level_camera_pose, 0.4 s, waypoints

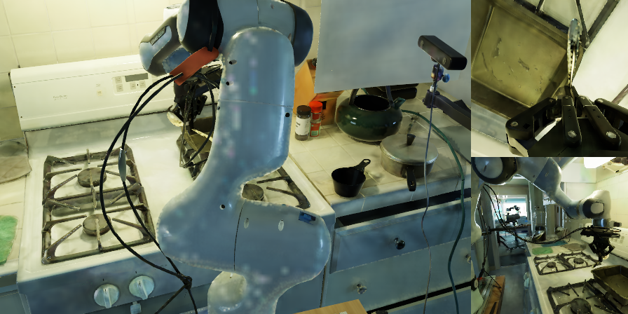R -130 652 1185, 1 100 2, -67 3 -74, 5. Camera 769, 0 54 84, 100 0 0
R467663546501600502433503426005

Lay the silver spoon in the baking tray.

R488668563500600500455500411000
